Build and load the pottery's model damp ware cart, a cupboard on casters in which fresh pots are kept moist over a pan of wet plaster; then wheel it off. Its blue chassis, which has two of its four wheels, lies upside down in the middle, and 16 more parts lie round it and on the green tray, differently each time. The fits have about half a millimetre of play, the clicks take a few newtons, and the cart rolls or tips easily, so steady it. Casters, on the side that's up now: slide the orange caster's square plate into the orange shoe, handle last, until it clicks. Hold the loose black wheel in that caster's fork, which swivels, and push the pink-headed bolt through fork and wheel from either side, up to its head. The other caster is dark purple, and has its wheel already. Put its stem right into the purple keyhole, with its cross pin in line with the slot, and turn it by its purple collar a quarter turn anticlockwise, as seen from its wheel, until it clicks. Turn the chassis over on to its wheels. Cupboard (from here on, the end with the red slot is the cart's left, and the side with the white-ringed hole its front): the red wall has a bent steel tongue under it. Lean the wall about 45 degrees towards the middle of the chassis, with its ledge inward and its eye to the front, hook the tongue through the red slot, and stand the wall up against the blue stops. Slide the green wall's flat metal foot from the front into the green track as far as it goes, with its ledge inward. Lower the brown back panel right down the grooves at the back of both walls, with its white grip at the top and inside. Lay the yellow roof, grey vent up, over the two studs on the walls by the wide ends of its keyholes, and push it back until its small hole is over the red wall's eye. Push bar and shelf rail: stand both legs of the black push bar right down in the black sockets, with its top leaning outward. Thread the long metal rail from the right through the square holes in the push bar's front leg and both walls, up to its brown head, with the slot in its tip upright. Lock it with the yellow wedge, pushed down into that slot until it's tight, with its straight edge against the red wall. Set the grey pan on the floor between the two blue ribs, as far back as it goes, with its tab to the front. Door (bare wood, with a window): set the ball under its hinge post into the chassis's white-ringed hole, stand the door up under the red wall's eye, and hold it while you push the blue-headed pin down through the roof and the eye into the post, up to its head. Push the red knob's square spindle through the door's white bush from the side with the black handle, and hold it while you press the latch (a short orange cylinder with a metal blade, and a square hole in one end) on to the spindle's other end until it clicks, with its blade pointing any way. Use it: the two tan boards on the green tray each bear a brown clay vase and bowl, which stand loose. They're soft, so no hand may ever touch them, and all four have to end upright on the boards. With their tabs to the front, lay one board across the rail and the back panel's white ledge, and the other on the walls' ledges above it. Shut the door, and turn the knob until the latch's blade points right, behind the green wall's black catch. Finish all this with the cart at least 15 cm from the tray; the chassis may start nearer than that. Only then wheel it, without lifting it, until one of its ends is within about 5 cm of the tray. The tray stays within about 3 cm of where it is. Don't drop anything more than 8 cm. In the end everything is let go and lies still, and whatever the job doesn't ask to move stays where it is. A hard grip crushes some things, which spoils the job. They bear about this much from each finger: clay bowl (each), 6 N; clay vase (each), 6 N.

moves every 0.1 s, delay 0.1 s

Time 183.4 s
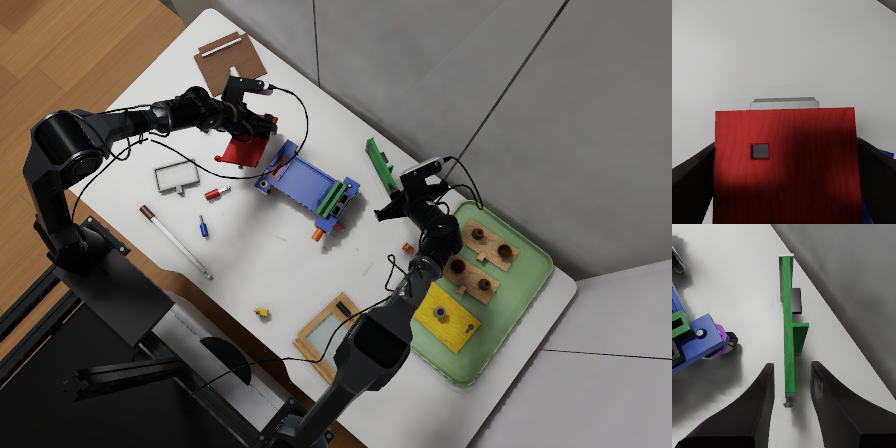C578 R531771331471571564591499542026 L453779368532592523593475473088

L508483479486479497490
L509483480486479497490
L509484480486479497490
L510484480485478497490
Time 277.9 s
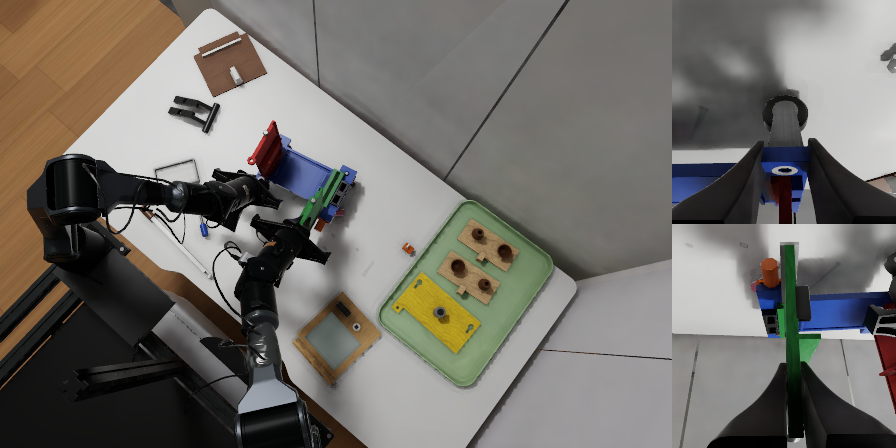C578 R483755306530572563411497545008 L454784336522587544411499546030

R504500497500493499493
R502500497500496499493
R501500498
R501500498
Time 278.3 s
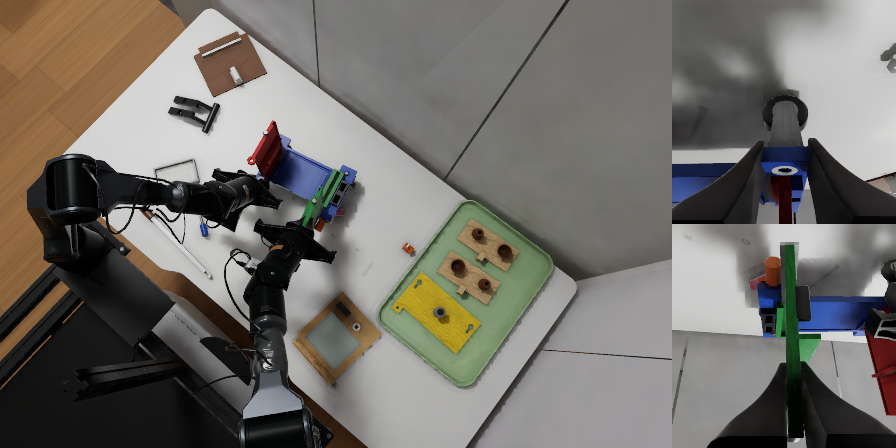C578 R484755305525572565408497539008 L454784336522587544411499546030

R501500498
R501500498
R501500498
R501500498
R501500497
R502500497
R502500496
R503500496
R503500495
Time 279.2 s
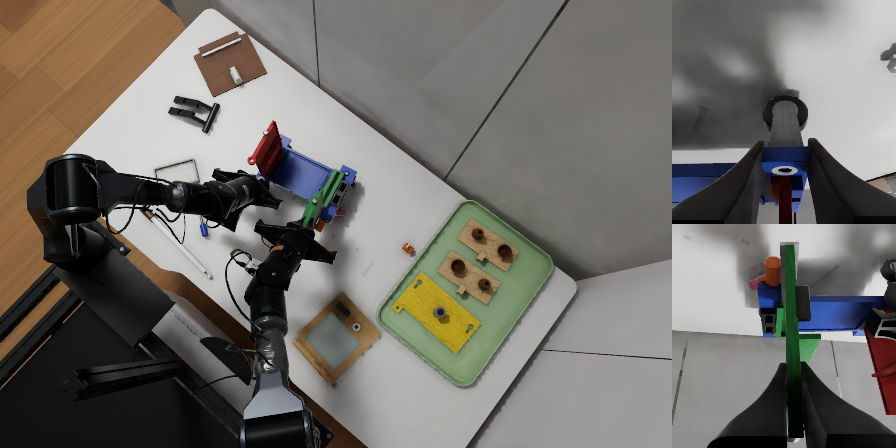C578 R484755305525572565408497539008 L454784336522587544411499547030

R504500495
R504500495
R504499495
R504500495
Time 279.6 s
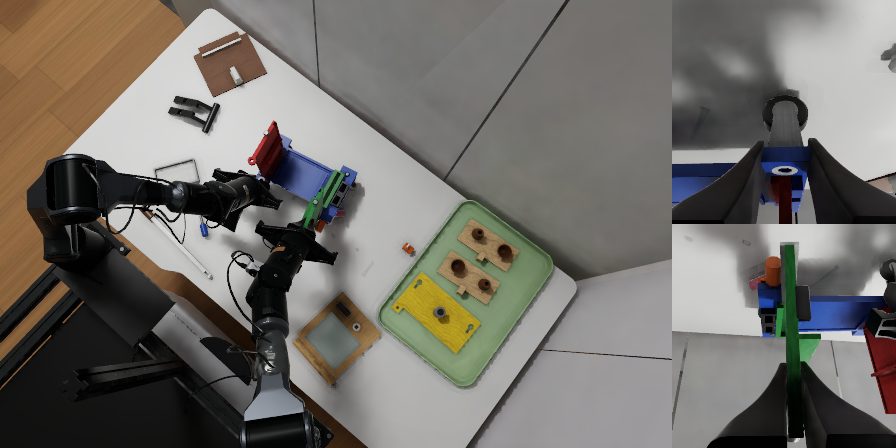C578 R484755305524572565408496539008 L454784336522587544412499547030

R503499496
R503499497
R503499497
R503499497
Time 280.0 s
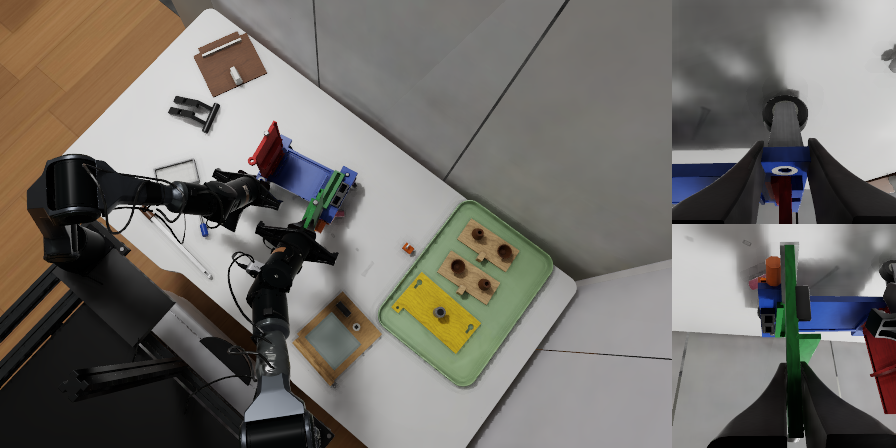C578 R484755305524572565408496538008 L454784336522587544412499547030

R503499497
R503499497
R502499497
R502499498
R502500498
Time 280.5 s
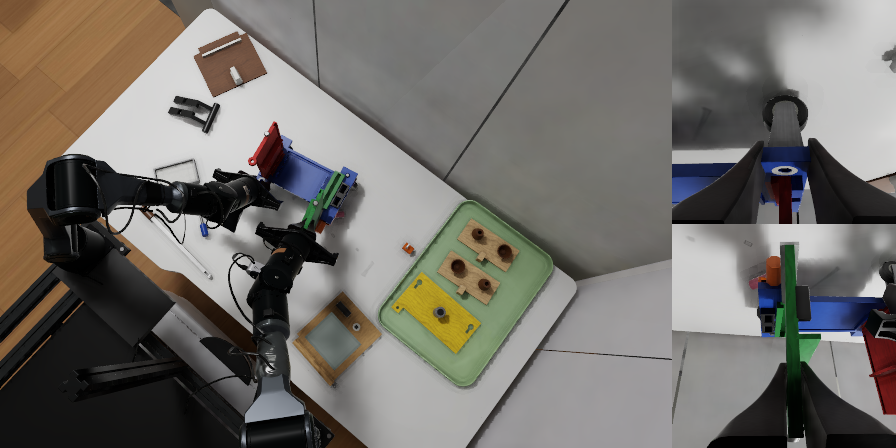C578 R485755304524572565407496538008 L455784336523587543412499548030

R502499499
R502500499
R502500499
R502499498
R502500499
R502500499
R502500499
R502500499
R502500499
R502499499
R501500499
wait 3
R498500499 L499500502
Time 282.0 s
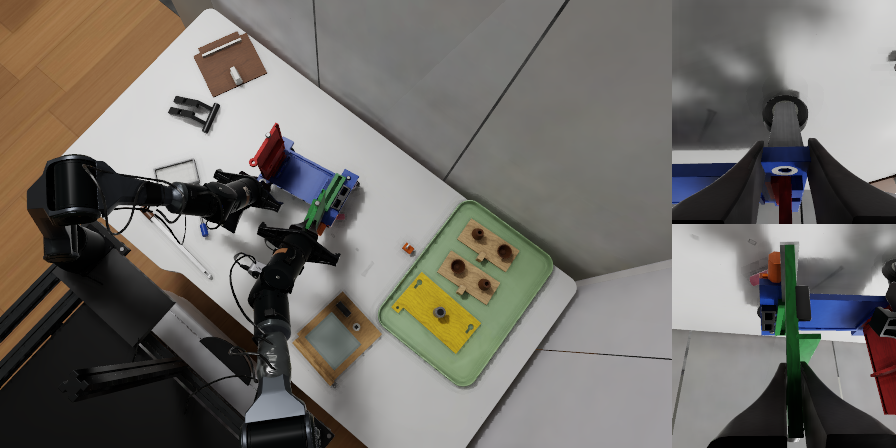C578 R485755304525572565408497538008 L455784335524587543413499549030

R498500499 L499499502
R498500499 L499500502
R497500500500502499493 L499500502
R496500501500505499493 L499499502
R496500502500506499493 L498500503
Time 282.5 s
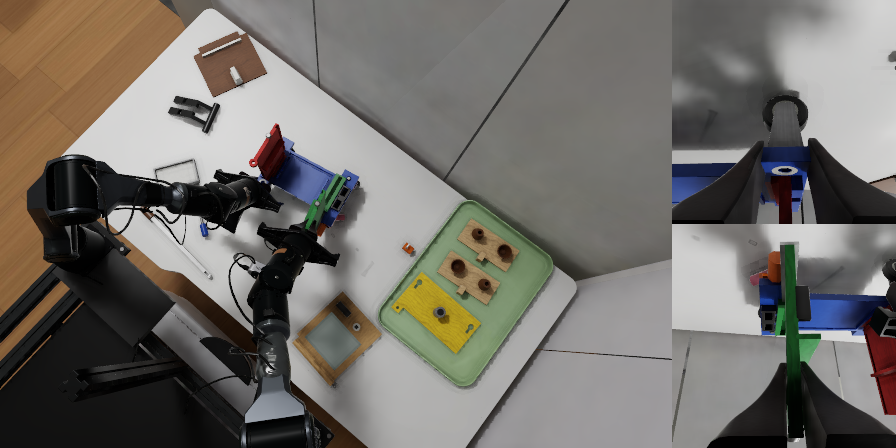C578 R485755304526572565408498539008 L455784335524587543413499550030

R497500504500507499493 L498500503
R496500505500507500493 L498500504
R495500505500507500493 L498500504
R498500507501505500493 L498500504
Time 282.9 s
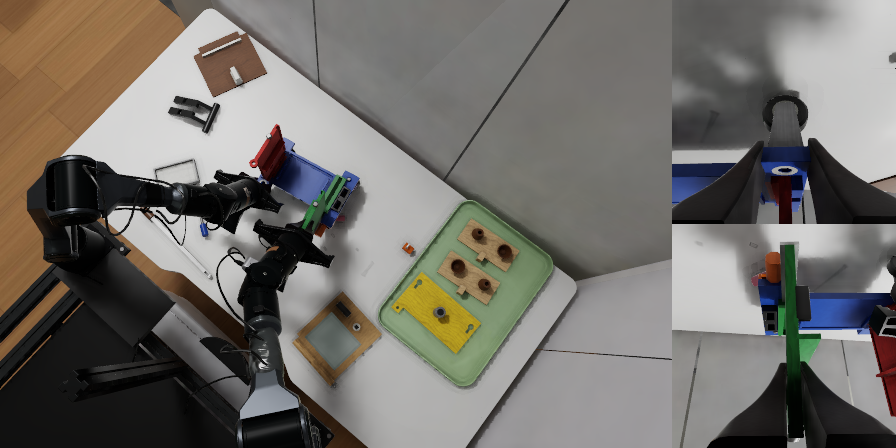C578 R484755304531571563411499545008 L455784335524587543413499550030

R501500509 L498500504
R503500511 L498500504
R503500512 L498500503
R503500510 L498499503
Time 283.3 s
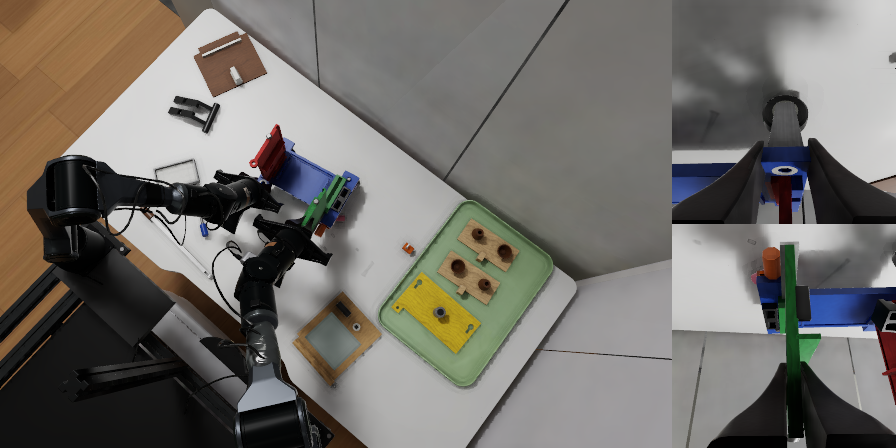C578 R484755306534571562413499549008 L455784335524587543413499550030

R503501510 L499499502
R503501511 L499500502
R503500510 L499500502
R503500507 L499500502
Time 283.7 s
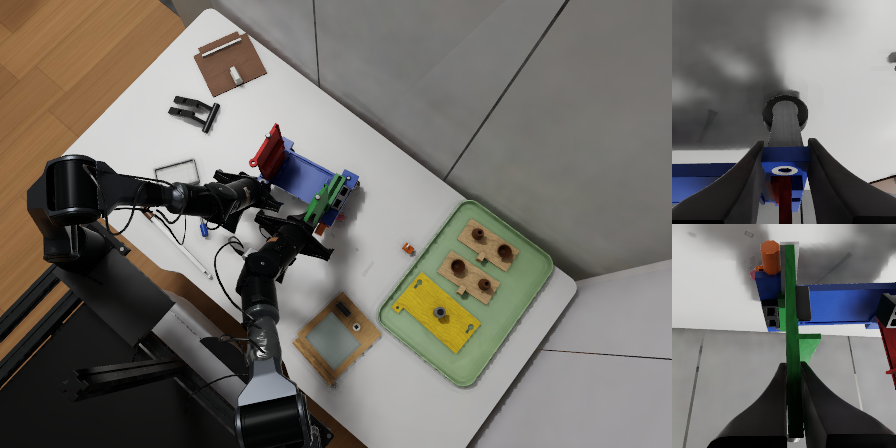C578 R485755308534571562413499549008 L455784335524587543413500549030

R503501505
R502501504
R502501504
R502501504
R502501504
R502501504
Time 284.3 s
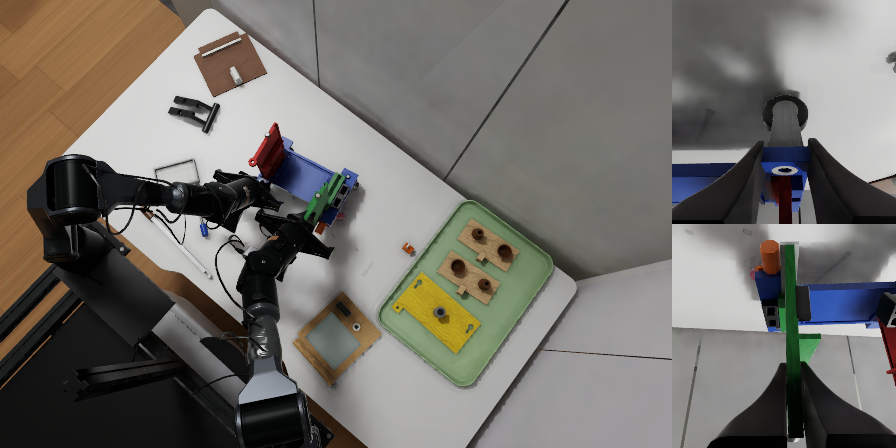C578 R485755309534571562412499548008 L455784335523587543412500548030

R502501503
R502501502
R502500501
R502501500
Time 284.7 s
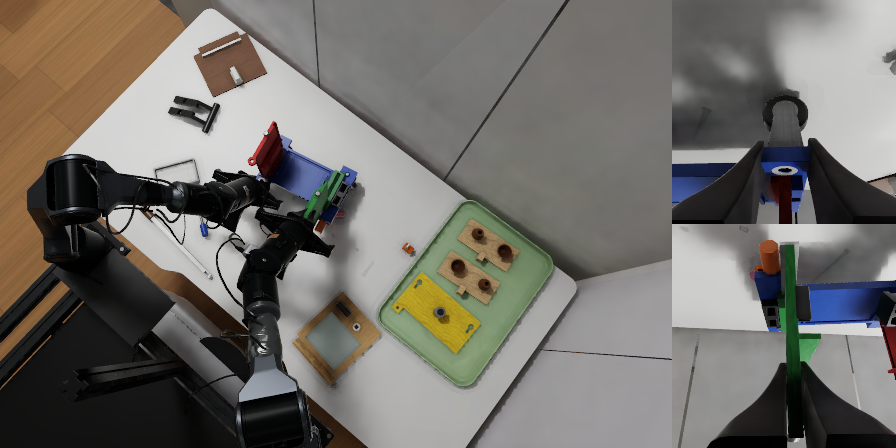C578 R485755310533571563412499548008 L454784336522587544412499547030

R502500500
hold
hold
hold
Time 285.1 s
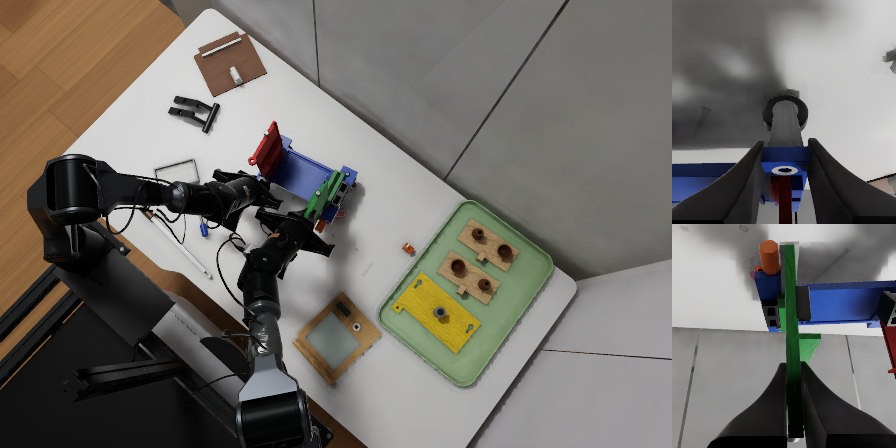C578 R485755310533571562412499548008 L455784336522587544412499547030

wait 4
R501501499500500499514
R501501499500500499511
R501501499500500499508
R494500500
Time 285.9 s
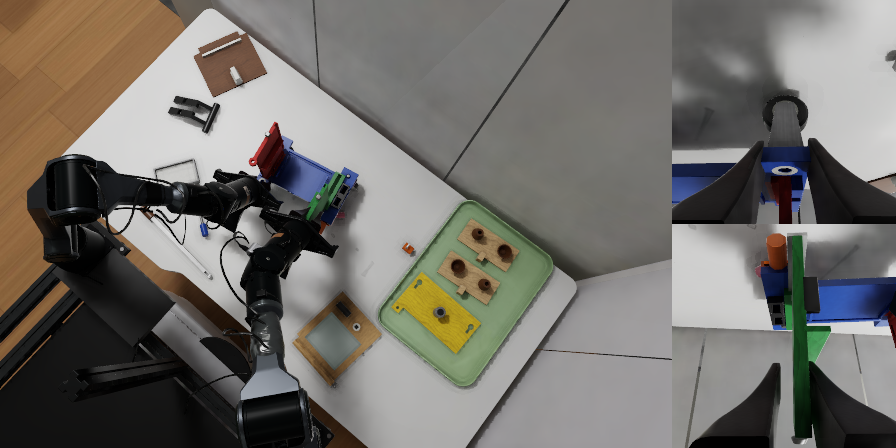C578 R488755310535571561413500550018 L455784335523587543413499548030

R490500501 L498500502
R490500501501497501500 L498500502
R490500501501497501500 L498500502
R490500501501497501500 L498500502
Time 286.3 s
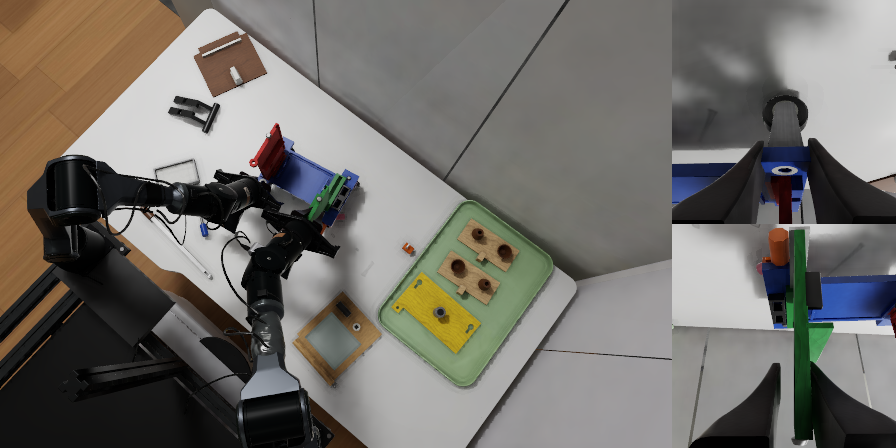C578 R488755310536571561414500551018 L455784335523587543413499549030

R489500501501497500500 L498500502
R489500501501497500500 L498500502
R489500500500497500500 L498500502
R489501500500497501500 L498500502
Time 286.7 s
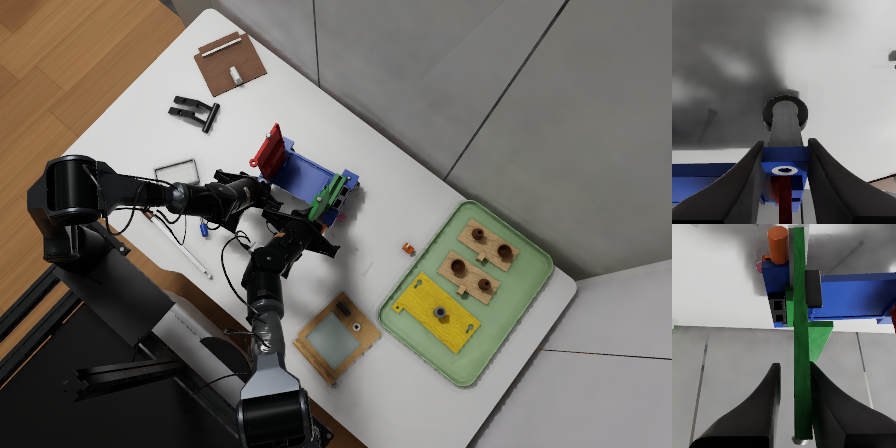C578 R489755310536570561414499551018 L455784335523587543413499549030

R489501500500496500500 L498500502
R489500500500497501500
R489500500500497501500
R489500500500497501500
R489501500500497501500
R489500500500497501500
R489500500500497501500
R489500500500497501500
R489500500500497501500
R489501500500497501500
R491501500
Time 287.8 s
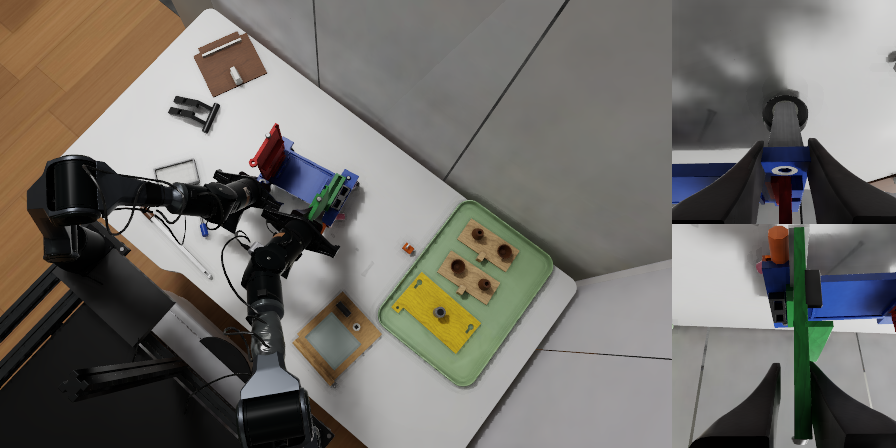C578 R488755310536570561414500551018 L455784335523587543413499549030

R491500500
R491500500
R491501500
R492501500
R492500500
R492501500
R491500500
R491500500
R488495496
R485489492
R481482483
R478477476
R479481466500497503482
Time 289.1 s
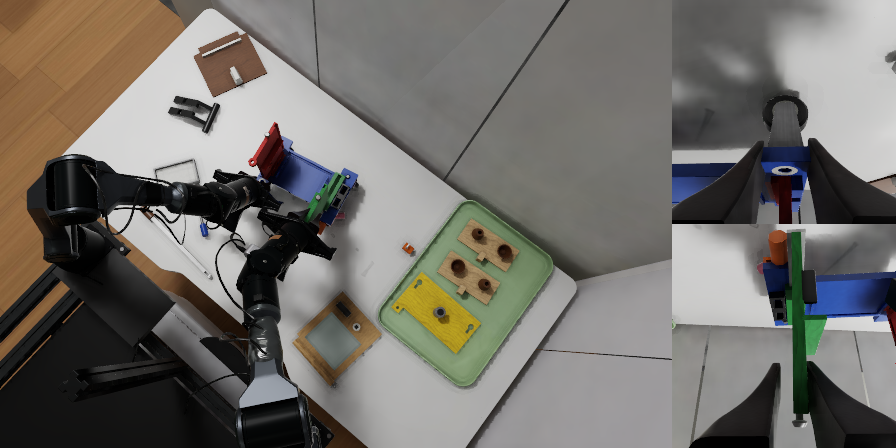C578 R486751307536570561414499551018 L455784335523587543412499548030

R482487459500497505482
R486492461499497505493
R488504466500497510493
R487516469501496515493 L497500505500496499490
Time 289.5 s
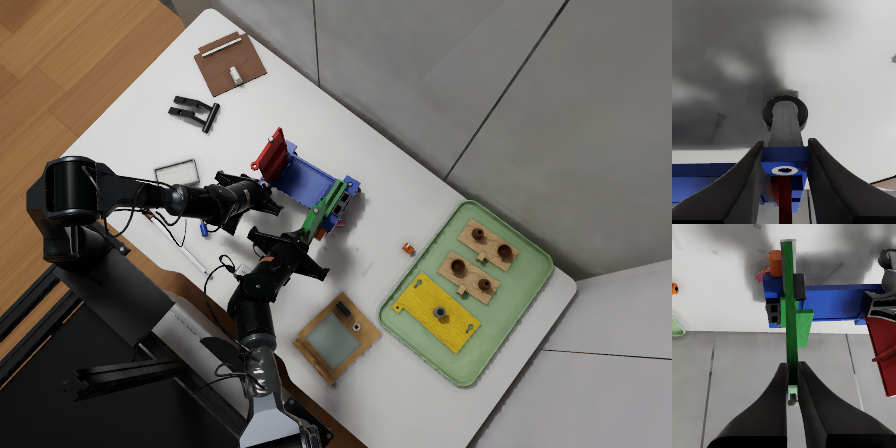C578 R483749297532572561413496549008 L456784333525587542415499553030

R484527480503497521493 L495500509500493499490
R482537489503498525493 L494501511500492499490
R480544495502501529493 L494502511499491499490
R478552496500503532492 L495503507498491498490
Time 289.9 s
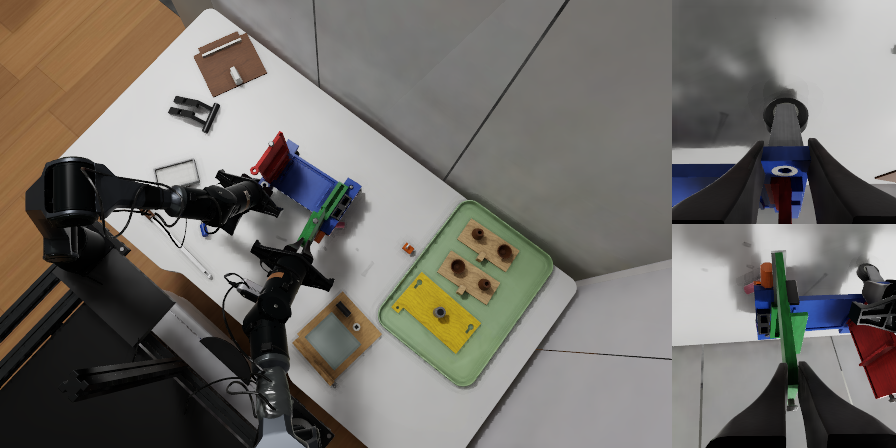C578 R482751294518571568411482543009 L456783334525586543416497555030

R478555495499505534492 L498503502498494498490
R479558493497508536491 L502503498497496498490
R481562489494509536490 L503503495497498498490
R483566484492510535490 L507504490497501498490
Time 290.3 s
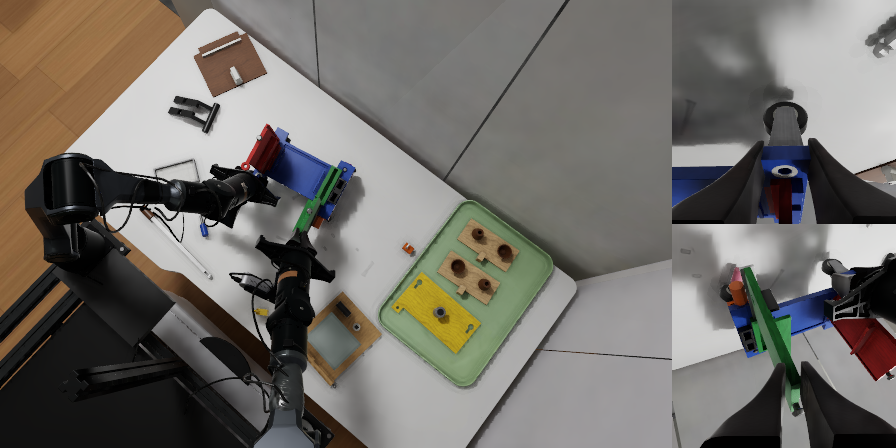C578 R479752300497564577418455535012 L452782339520586547411495546030

R488568479489511534490 L511506484496504497490
R493568477487512533490 L515506480496506497490
R498565475485514533490 L518506477495508496490
R503564475484516533490 L520506475495510496490
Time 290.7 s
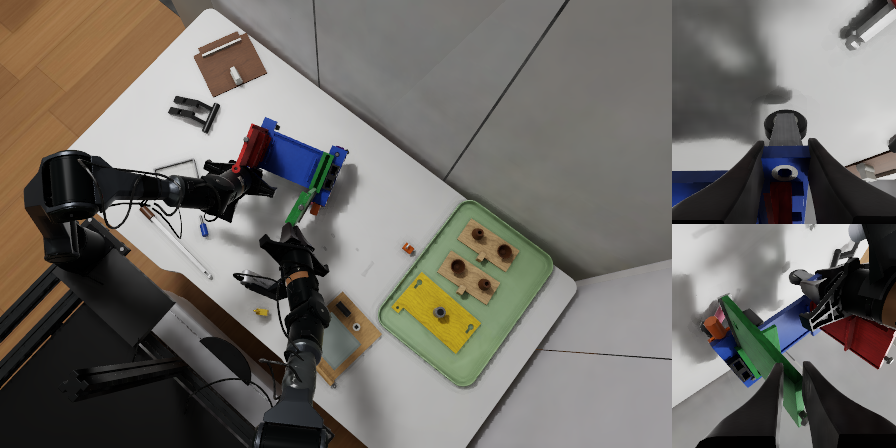C578 R474756303479551583433431525014 L449781343515585550408493539030

R506563474482517533490 L522507472494511495490
R507563474481517533490 L523508470494511495490
R509564475479517531490 L523508469494511495490
R511564475478516529490 L524508469493512495490
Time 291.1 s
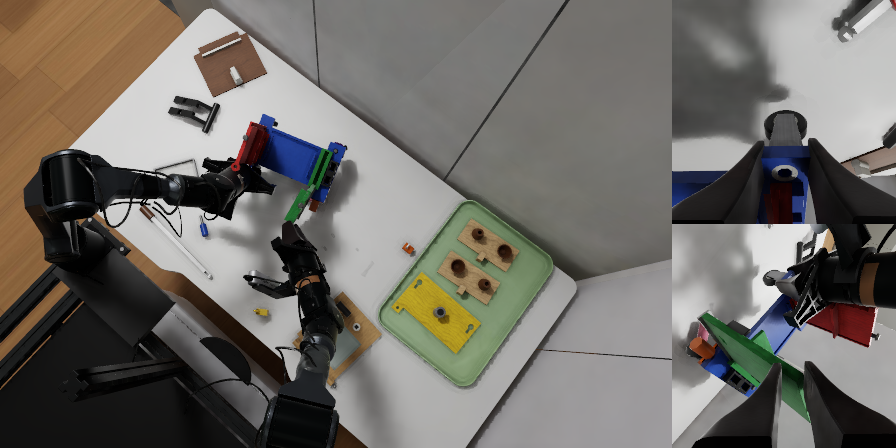C578 R474756304469537588453414519017 L448781344514584552408492538030

R512565478476515524490 L524509468493512495490
R512566481475514520490 L524509468493512495490
R513568482474513514485 L524508468494513496490
R512569483473511508486 L523505470495515497490
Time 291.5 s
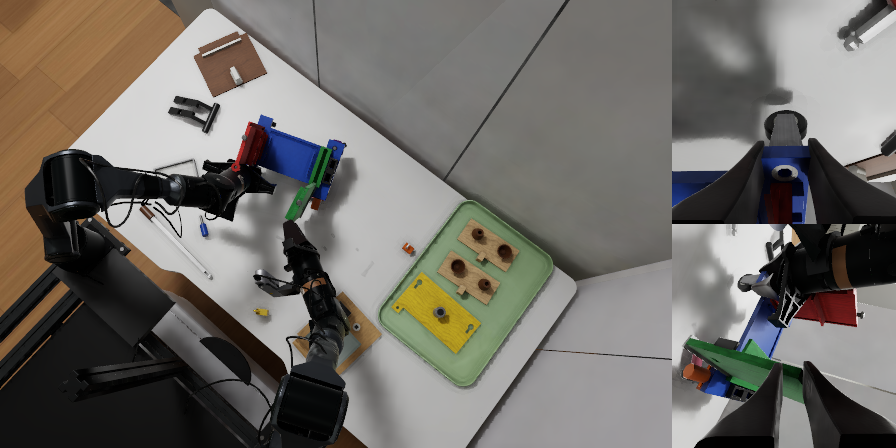C578 R474756305464525590474405517015 L448782344513585551406494534030

R511570484472509505486 L524505470496517497490
R510570482472508503490 L524504470496518497490
R510571480471508502490 L524504470496518498490
R509571478471508502490 L525504469497519498490
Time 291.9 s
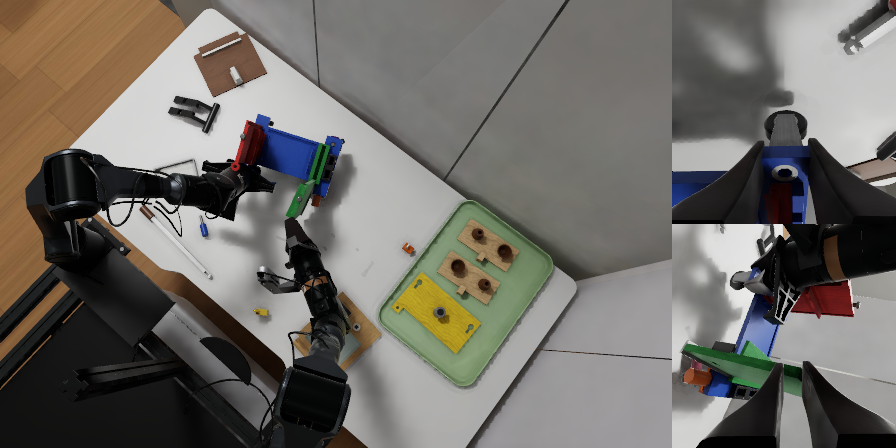C578 R474756306464523591479404516014 L448782344513585550405495531030

R509571478471507501490 L525503469497519498490
R509571478471507501490 L525503468497519498490
R509571478471507501490 L525503469497519498490
R509571477471507501490 L525503469497519498490
R509571477471507501490 L525503469497519498490
R509571477471507501490 L525503469497519498490
R509571477471507501490 L525503469497520498490
R509571477471507501490 L525503469497520498490
R509571478471507501490 L525503469497520498490
R509571478471507501490 L525503468497519498490
R500500500500500500490 L525503468497519498490
L525503468497520498490
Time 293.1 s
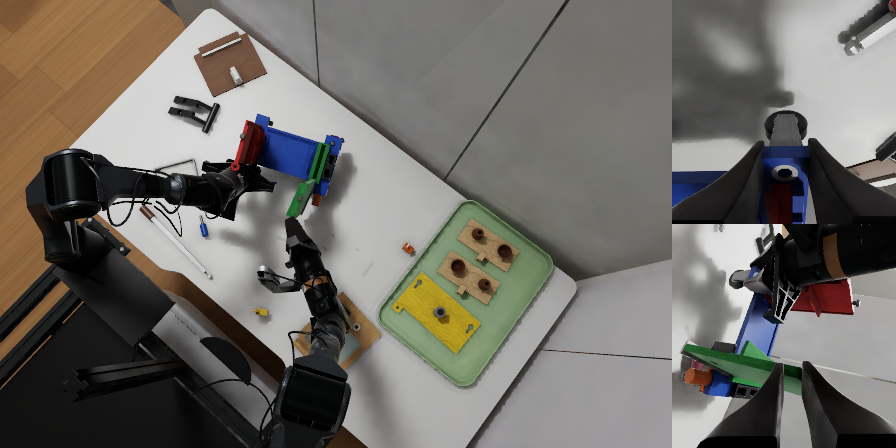C578 R475756306465522591479403516014 L448782344512585550405496531030

R501510498496501500490 L526503469497520498490
R501510497495501501490 L525503469497520498490
R501511497495502501490 L525503470497520498490
R501511496495502501490 L525502470497520498490
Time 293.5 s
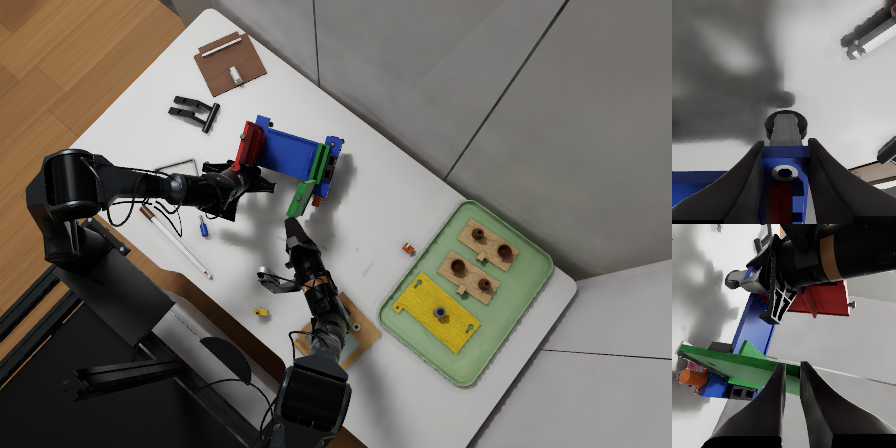C578 R474755306464521591478403514011 L448783344513586549405497531030

R501511496495502501490 L524502471498519499490
R501511495494502502491 L523502471498519499490
R501511495494502502492 L523502472498519499490
R501511494494502502492 L523502473499519499490
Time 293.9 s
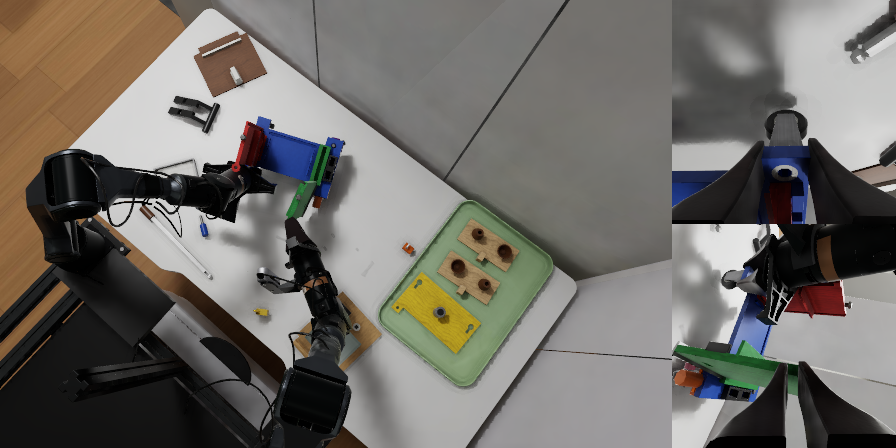C578 R474754306464521591478403513006 L448783343514586549405498531030

R501512494494502502500 L523501473499519499490
R500514494493502501500 L522501473499519499490
R499513493493502501500 L522501474499519499490
R499513494493502501500 L522501474499519499490
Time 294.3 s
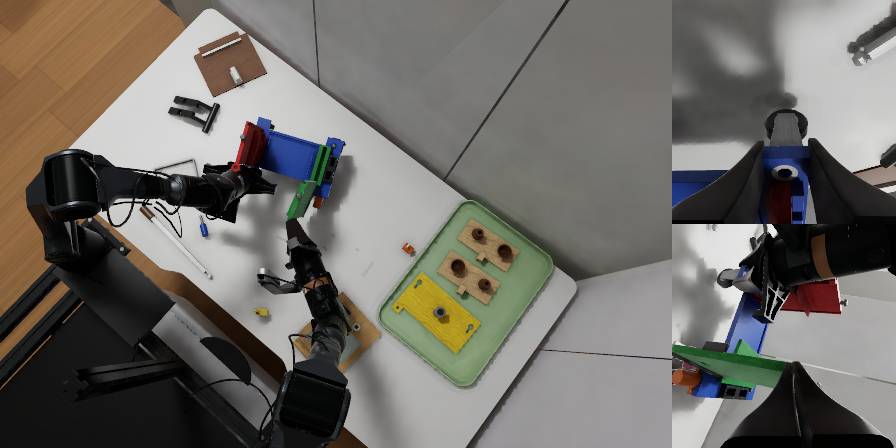C578 R475753305464520591479403513000 L449783342514586548405498531030

R499513495494501501500 L522501475499519500490
R499513496494501501500 L521501476499519500490
R499514496494501501500 L521501476499519500490
R499514496494501501500 L521501476500519500490
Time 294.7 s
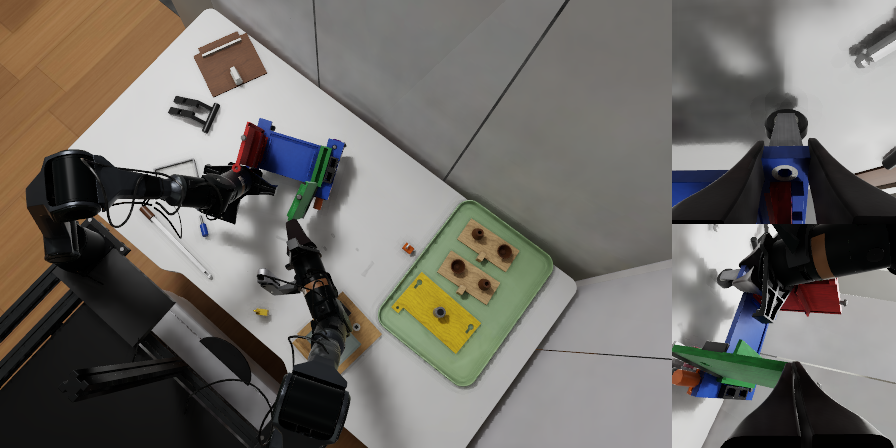C578 R475753305465521591479403514000 L449783342514587548405498531030

R499514496494501501500 L521501476500519500490
R499514496494501501500 L521501476500519500490
R499514496494501501500 L516500482500514500490
R499514496494501501500 L511500487500510500490
R499514496494501501500 L507500492500506500490
R499514496494501501500 L503500497500502500490
R500509494494501501500 L504500496
R500505492494501501500 L505500495500504500490
R501501490494501501500 L505499495500504500490
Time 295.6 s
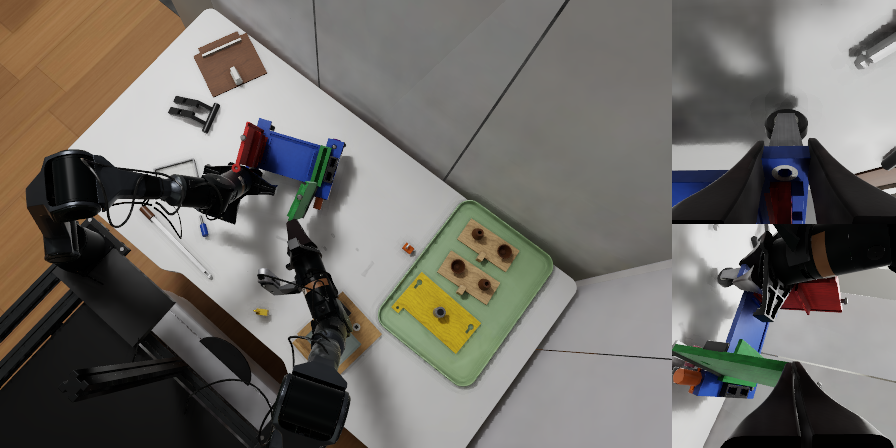C578 R475753305465522591479403515000 L449783342514587548405499531030

R500497489495500501500 L505500495500504500490
R498494488494500500500 L506500495500504500490
R495487489496498500500 L506500495500504500490
R493485492 L505499495500504500490
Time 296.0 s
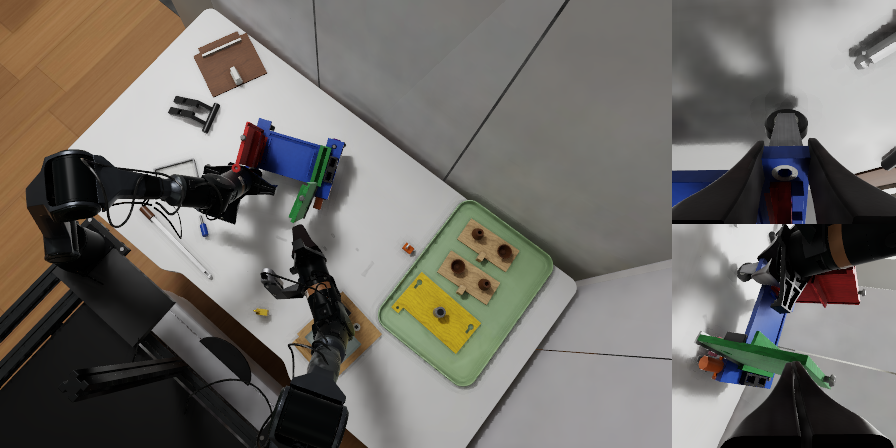C578 R478755302469531590478406525000 L449783342514587548405499531030

R492485493500497501500 L506499495500504500490
R492484494500497500500 L505500495500504500490
R493483494500497500500 L506499495500504500490
R494483494500497500500 L506499495500504500490
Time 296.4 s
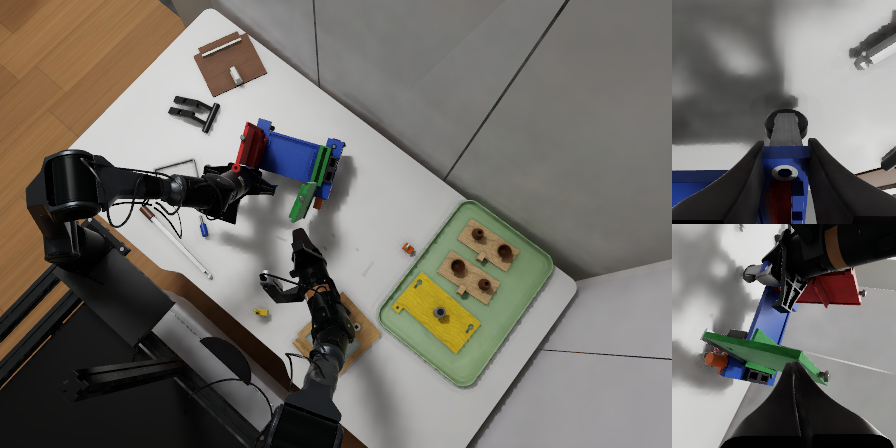C578 R478753300469535588477407529000 L449783342514587548405499531030

R494482495500497500500 L506499496500504500490
R493482496 L506499496500504500490
R493484498502498501500 L506499496500505500490
R492487499503498501500 L506499496500505500490
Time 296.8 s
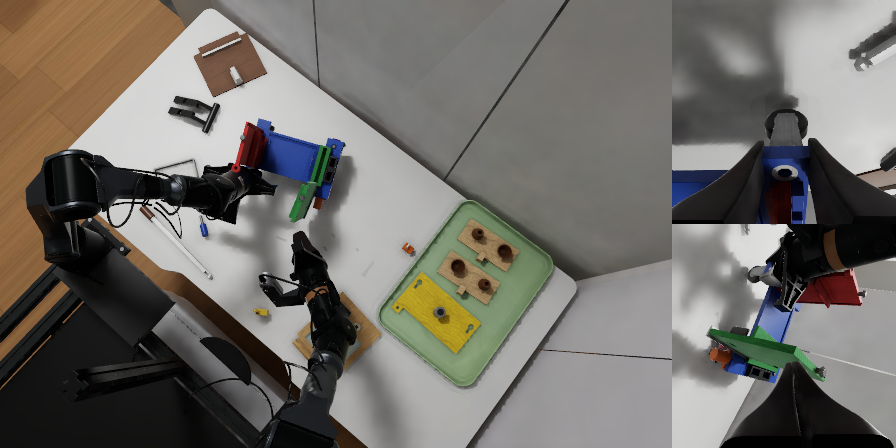C578 R479751298469539587476409532000 L449783342514587547405499530030

R492488500503497501500 L506499496500504500490
R491488500504497501500 L506499496500504500490
R491488500504497501500 L506499496501505500490
R491488501504497501500 L506499496501505500490
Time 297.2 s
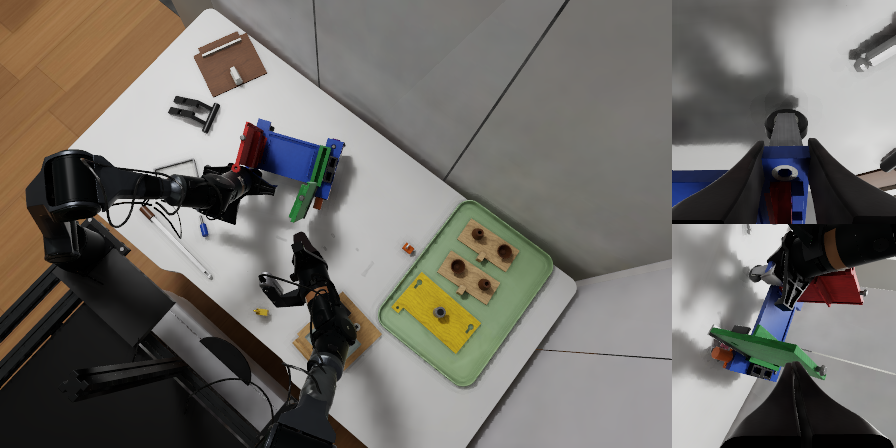C578 R479751298470540587476409533000 L449783342514587547405499530030

R491488501504497501500 L506499496501504500490
R491488501504497501500 L506499496501505500490
R491488501504497501500 L506499496501505500490
R491488501504497501500 L506499496500504500490
R493490501504497501500 L506499496500504500490
R492491500503497502500 L506499496501505500490
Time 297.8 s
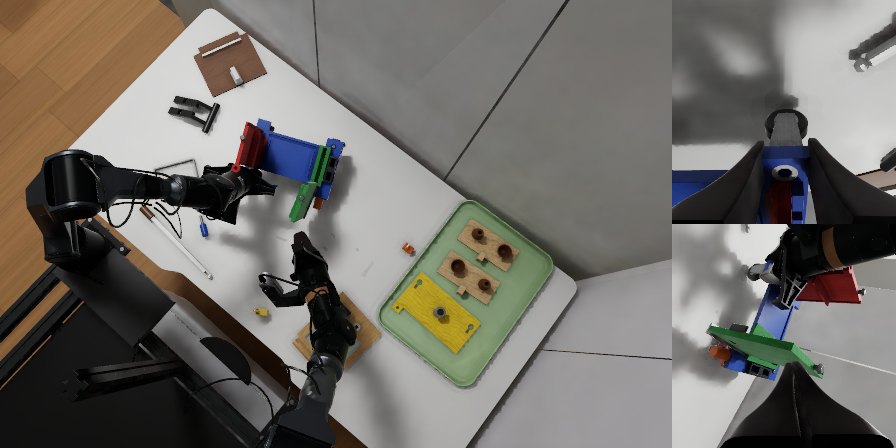C578 R479750298470539587476409533000 L449783342514587547405499530030

R492491500503497502500 L506499496501505500490
R492491501503497502500 L506499496501505500490
R492491501504497501500 L506499496501505500490
R492491501504497501500 L506499496501505500490
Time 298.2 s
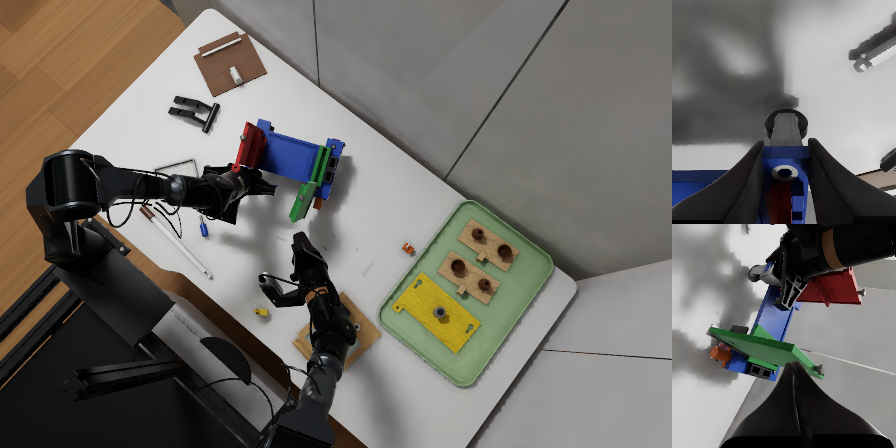C578 R479750298470540587476409533000 L449783342514587547405499530030

R492491501504497501500 L506499496501505500490
R493491501503498501500 L506499496500505500490
R493491501503498501500 L505499496500504500490
R493491501503498502500 L505500497500504500490
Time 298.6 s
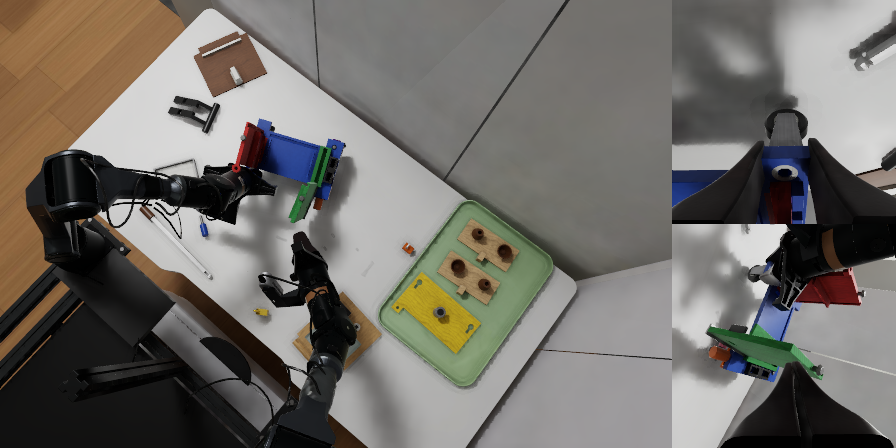C578 R479750298469539587475409533000 L449783342514587547405499531030

R493491501503498502500 L505500497500503500490
R493491501503498501500 L505500497500503500490
R493491501503498501500 L505500497500503500490
R493491501503498501500 L505500497500503500490
R493492501503498501500 L505500497500503500490
R493492501503498501500 L504500497500503500490
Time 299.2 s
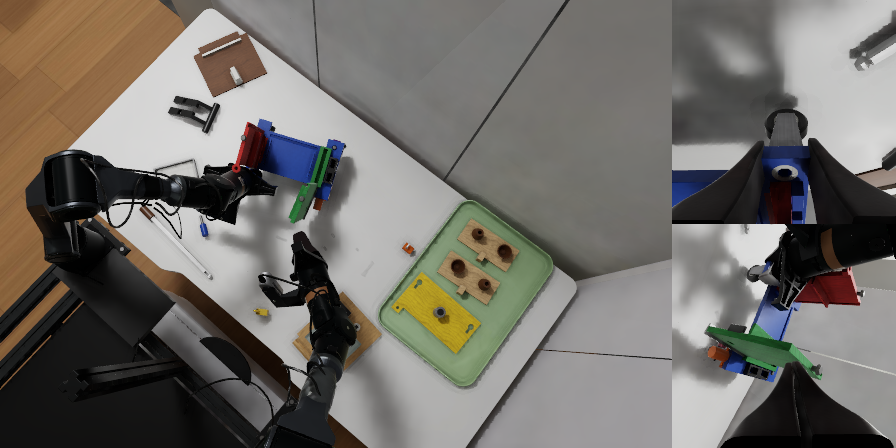C578 R479750298470539587476409533000 L449783342514587547405499531030

R493492501503498501500 L504500497
R493492501503498501500 L502500499
R493492501503498501500
R494493500503498501500
